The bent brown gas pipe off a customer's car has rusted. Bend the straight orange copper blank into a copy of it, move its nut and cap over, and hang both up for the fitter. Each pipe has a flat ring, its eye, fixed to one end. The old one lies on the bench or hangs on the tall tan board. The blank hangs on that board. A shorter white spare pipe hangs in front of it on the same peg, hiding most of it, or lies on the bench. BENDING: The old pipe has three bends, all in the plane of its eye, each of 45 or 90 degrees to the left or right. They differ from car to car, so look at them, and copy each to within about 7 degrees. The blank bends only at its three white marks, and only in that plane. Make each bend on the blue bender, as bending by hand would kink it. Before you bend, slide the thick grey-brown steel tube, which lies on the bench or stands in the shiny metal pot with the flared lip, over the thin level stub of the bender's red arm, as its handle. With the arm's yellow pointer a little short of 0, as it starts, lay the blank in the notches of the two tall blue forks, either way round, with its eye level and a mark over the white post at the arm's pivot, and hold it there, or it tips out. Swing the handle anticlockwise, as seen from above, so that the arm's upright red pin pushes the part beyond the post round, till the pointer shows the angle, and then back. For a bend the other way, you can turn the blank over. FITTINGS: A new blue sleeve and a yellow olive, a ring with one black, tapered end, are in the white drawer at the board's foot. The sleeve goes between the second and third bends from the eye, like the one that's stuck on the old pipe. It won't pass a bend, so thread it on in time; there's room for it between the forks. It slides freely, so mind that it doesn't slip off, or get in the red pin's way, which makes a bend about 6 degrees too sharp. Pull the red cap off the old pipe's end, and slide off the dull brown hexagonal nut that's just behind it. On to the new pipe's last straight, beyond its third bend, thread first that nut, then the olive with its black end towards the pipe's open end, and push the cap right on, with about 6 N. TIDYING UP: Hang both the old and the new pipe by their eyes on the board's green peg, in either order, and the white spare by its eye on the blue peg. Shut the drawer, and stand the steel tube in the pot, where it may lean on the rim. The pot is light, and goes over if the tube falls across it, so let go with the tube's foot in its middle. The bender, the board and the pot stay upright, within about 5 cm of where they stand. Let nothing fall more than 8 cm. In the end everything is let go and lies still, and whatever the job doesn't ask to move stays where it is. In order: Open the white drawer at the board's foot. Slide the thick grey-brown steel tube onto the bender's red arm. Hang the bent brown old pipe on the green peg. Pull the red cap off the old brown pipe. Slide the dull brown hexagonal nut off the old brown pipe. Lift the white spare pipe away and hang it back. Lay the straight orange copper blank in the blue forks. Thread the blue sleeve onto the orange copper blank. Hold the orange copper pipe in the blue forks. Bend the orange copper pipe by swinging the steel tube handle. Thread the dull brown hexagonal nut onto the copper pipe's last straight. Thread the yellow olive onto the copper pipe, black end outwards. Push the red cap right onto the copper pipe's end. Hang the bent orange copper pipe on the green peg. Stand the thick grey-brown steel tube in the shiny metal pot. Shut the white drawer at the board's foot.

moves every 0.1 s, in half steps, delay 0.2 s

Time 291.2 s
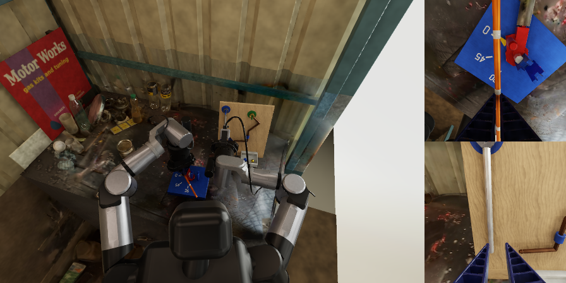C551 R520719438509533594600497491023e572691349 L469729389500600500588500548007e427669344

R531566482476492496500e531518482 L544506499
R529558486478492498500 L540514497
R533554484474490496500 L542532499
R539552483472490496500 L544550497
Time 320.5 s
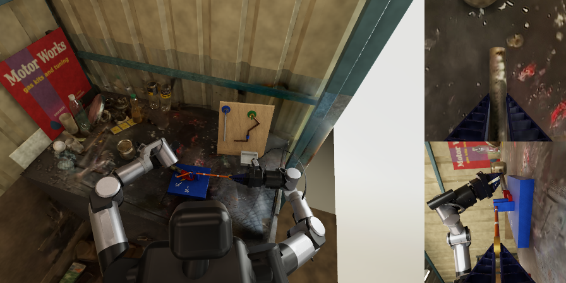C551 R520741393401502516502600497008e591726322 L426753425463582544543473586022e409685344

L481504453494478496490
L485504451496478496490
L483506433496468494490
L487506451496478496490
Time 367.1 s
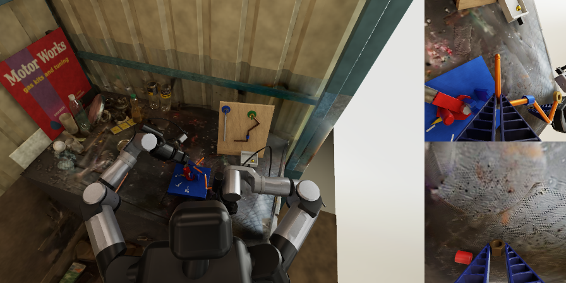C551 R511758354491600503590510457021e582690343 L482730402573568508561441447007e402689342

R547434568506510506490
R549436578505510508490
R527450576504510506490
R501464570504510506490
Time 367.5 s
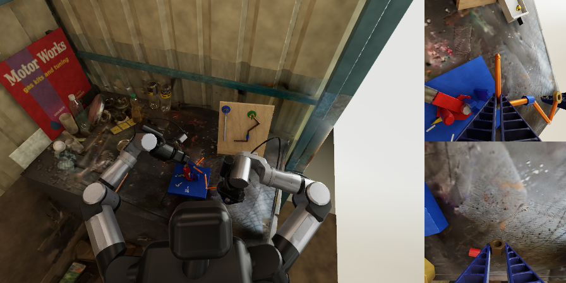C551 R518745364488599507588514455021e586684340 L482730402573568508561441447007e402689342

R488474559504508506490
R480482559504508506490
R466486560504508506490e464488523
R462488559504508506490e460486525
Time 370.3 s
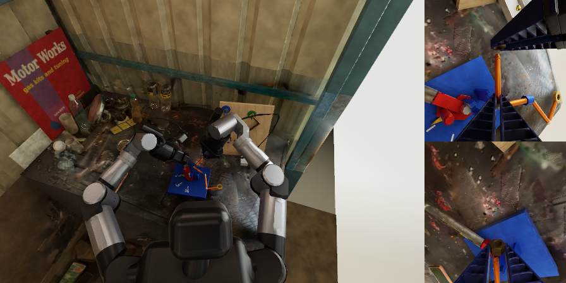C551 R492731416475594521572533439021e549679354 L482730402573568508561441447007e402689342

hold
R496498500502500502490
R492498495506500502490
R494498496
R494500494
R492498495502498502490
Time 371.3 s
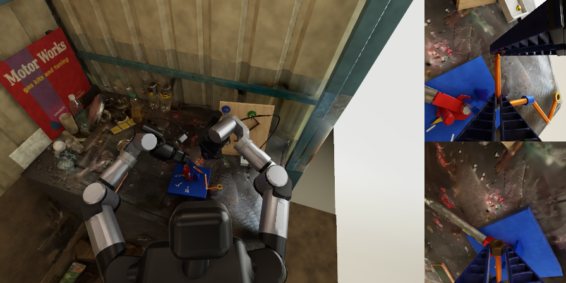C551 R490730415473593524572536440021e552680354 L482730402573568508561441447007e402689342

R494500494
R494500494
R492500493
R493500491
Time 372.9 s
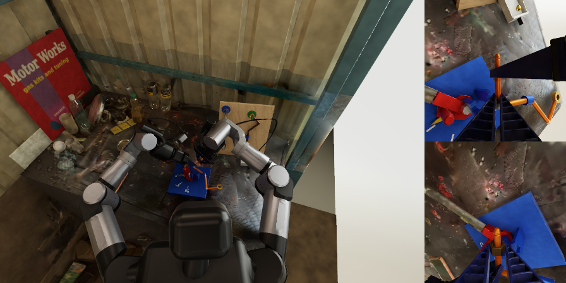C551 R485730409473593524571536440021e553680354 L482730402573568508561441447007e402689342

hold
hold
hold
hold
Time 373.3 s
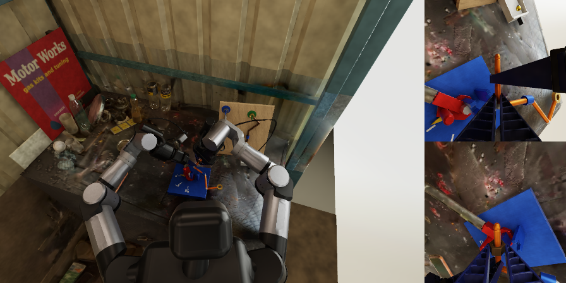C551 R484731407473593524572536440021e553680354 L482730402573568508561441447007e402689342

R500500500500500500522
R500500500500500500522
R500500500500500500518
hold
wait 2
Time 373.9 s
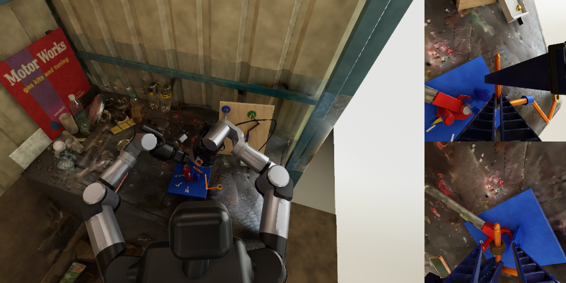C551 R484731407473593524572536440042e553680354 L482730402573568508561441447007e402689342

hold
R512476495
R525452490500500498500
R546460501502502494481
R561484510503502490481
R561498512501502490489
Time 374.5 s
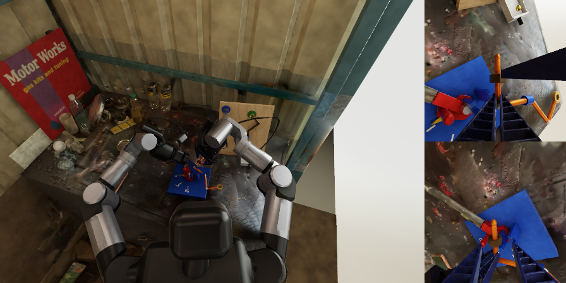C551 R487726407474593524572536440042e555678353 L482730402573568508561441447007e402689342

R559502514501502490500
R567504519503504488500
R571506519503504488500
R569510517501502488500
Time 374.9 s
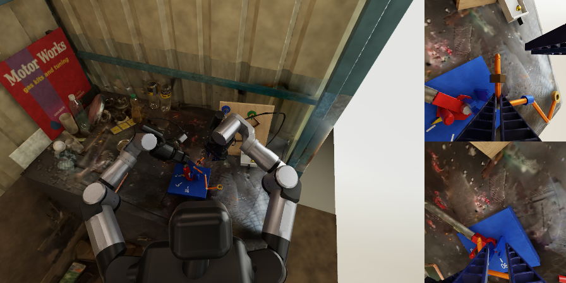C551 R501724410481595526573531440024e559676351 L482730402573568508561441447007e402689342

R569514517501504488500
R569514519501504488500
R567520517501502488500
R567524517503504490500
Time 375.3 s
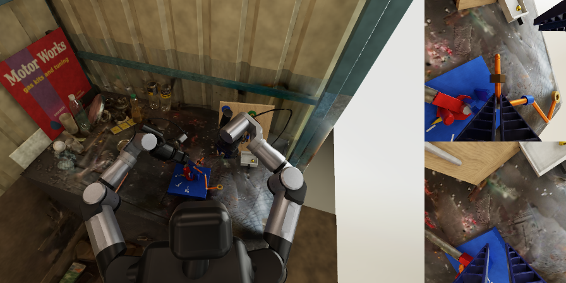C551 R515726414490595528575526439024e564675350 L482730402573568508561441447007e402689342

R565526517503504490500
R561530514501502490500
R559536514501502490500
R563536517501504490500
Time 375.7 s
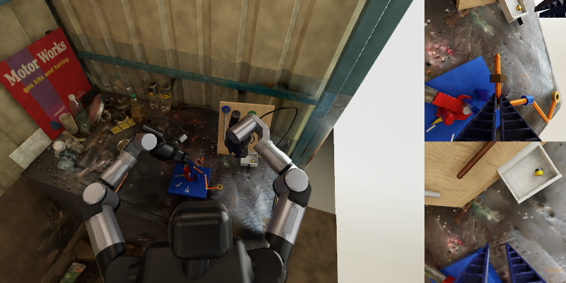C551 R528730417498595530575521438024e568677349 L482730402573568508561441447007e402689342

R561536514501502490500
R561538516501502490500
R555536514501504490500
R533522508500504494500
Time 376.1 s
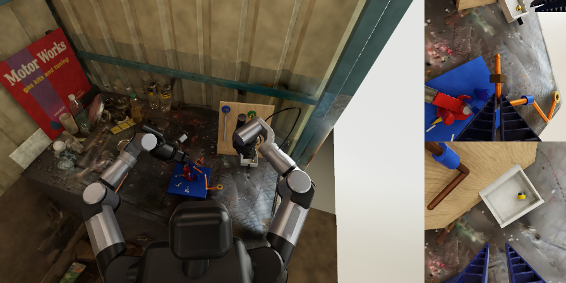C551 R539736420504595531576517437024e571679348 L482730402573568508561441447007e402689342

R528518506500502496500
R529518508502500496500
R532520506500502496500
R522516504500500496500
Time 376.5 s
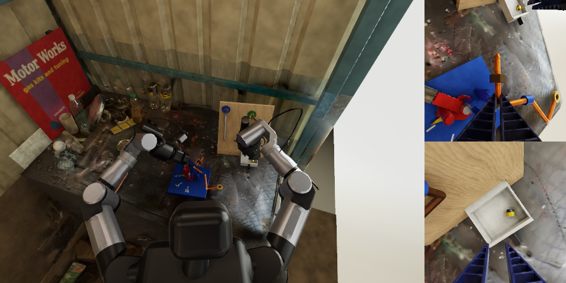C551 R547742423510594531575514436024e573681348 L482730402573568508561441447007e402689342

R518514503
R514510503500500498500
R512508503
R512508503500502498500
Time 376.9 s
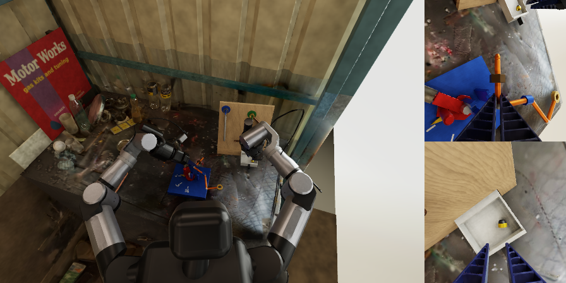C551 R552745424512594532576512436024e574682347 L482730402573568508561441447007e402689342

R512510503
R512508503500500498500
R508506501
R504504500
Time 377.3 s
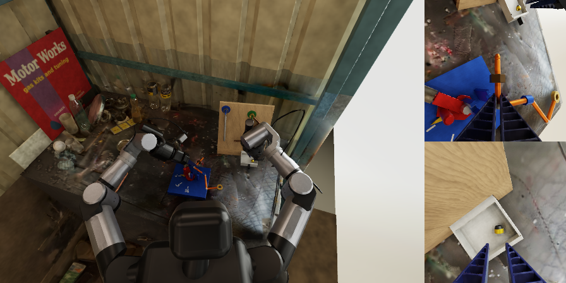C551 R555746424514594532575511435024e575683347 L482730402573568508561441447007e402689342

hold
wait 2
R502516502
R502528504
R500530502
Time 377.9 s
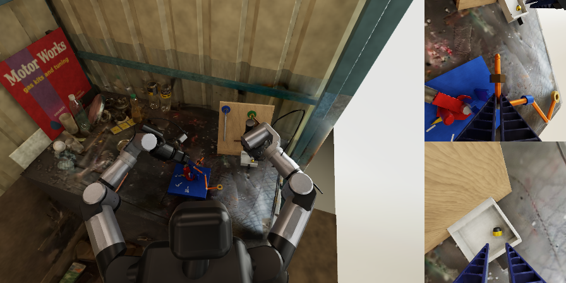C551 R555747425514594532575511435024e575684347 L482730402573568508561441447007e402689342

R500522502
R500518504
R502516504
R502512502
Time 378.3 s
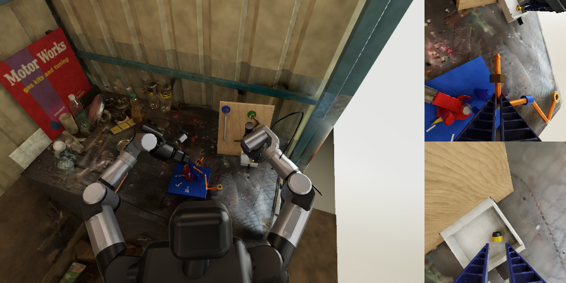C551 R556752425514594532576511435024e575686347 L482730402573568508561441447007e402689342

R502510502
R500512504
R502514504
R502510502
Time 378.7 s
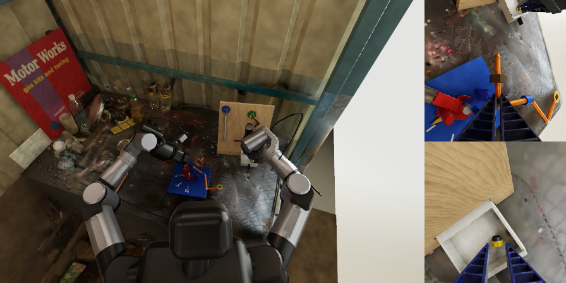C551 R556754426514594532575511435024e574687347 L482730402573568508561441447007e402689342

R500504500500500498477
R500502500500498498477
R498500498500498500486
R498500498500500500487
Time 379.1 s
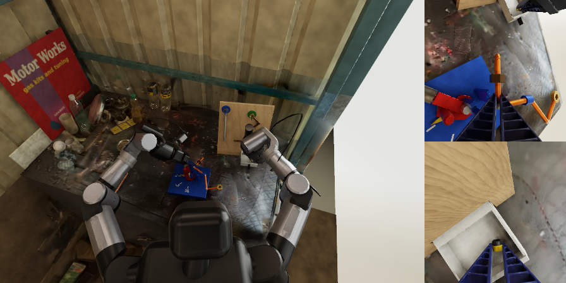C551 R556756427515593532576510435015e574688348 L482730402573568508561441447007e402689342

R498500500500500500487
hold
hold
hold
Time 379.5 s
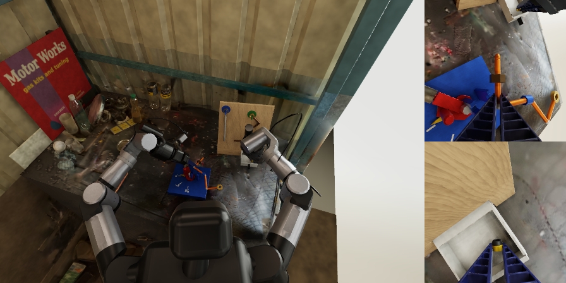C551 R556756427515593533576510436015e574687348 L482730402573568508561441447007e402689342

hold
R498478500
R496454498
R466446498505500508490
R442450496509502513490
R428464491511500513490
R428472491511498513490
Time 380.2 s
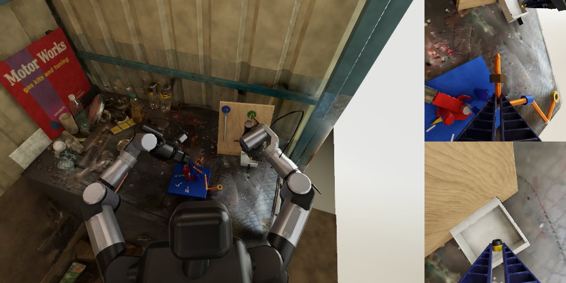C551 R552748426512593534575514435015e574684347 L482730402573568508561441447007e402689342

R428478491511498513490
R456486495508498507490
R456486495508498507490
R442480494511500511490
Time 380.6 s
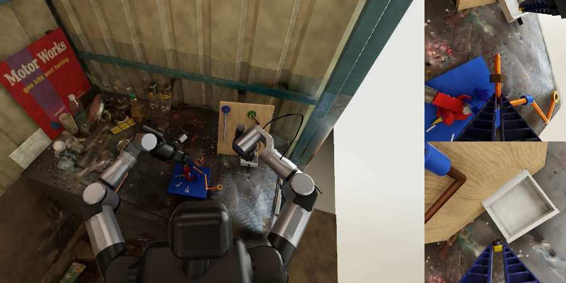C551 R538743425504591541574525437015e575683347 L482730402573568508561441447007e402689342

R426476491513498513490e500512502
R456484493508498507490e500512502
R455488491505498508490
R442484492509502511490
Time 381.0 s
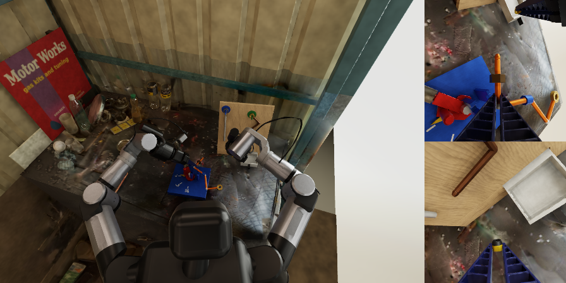C551 R528740424499588547572534439015e576683346 L482730402573568508561441447007e402689342

R426478491511498513490
R452486493507498509490
R456484495507500509490
R440480492509500511490
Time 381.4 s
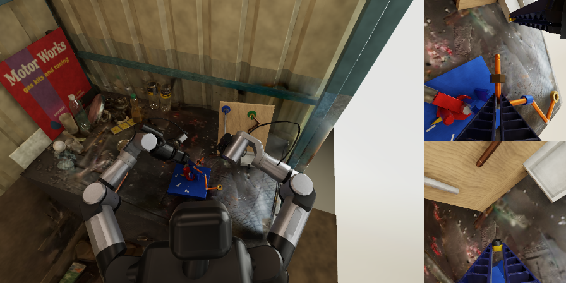C551 R516737422492585552569542442015e574684347 L482730402573568508561441447007e402689342

R429478489511498511490
R454484493508498507490
R462488493506498506490e490512505
R462486495507500509490e489514507
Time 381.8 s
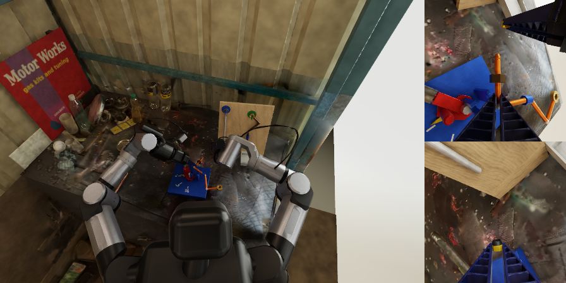C551 R505734421487581558566550444015e572685349 L482730402573568508561441447007e402689342

R461490491506498506490
R470490494504500504490
R474490496504500504490
R480492497
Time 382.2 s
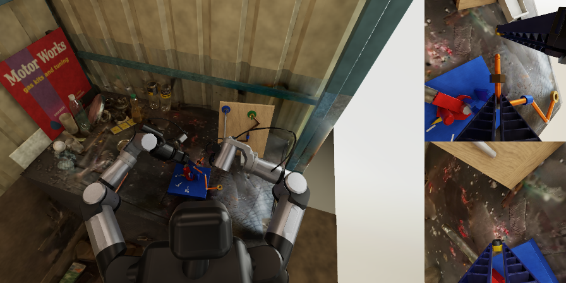C551 R499732420484578561564555447015e570686350 L482730402573568508561441447007e402689342

R486494497502500502490
R488496495
R490498493502500502490
R489498491
